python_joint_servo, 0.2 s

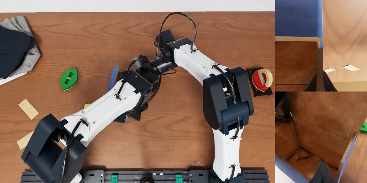R joints 21 130 96 -52 -70 -87, 352 53 122, -31 89 -34, 94 34 2, 0. L joints -43 104 75 -79 -26 55, 243 135 114, 9 51 -86, -98 17 0, 2. Camera 61 32 795, 34 0 -94, 0 -100 0
right.servo_j([0.371, 2.263, 1.677, -0.908, -1.221, -1.519])
right.gripper.move(0.000)
left.servo_j([-0.746, 1.807, 1.304, -1.373, -0.456, 0.956])
left.gripper.move(0.002)

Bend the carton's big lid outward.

right.servo_j([0.377, 2.244, 1.650, -0.902, -1.176, -1.485])
left.servo_j([-0.747, 1.807, 1.296, -1.370, -0.460, 0.955])
left.gripper.move(0.015)
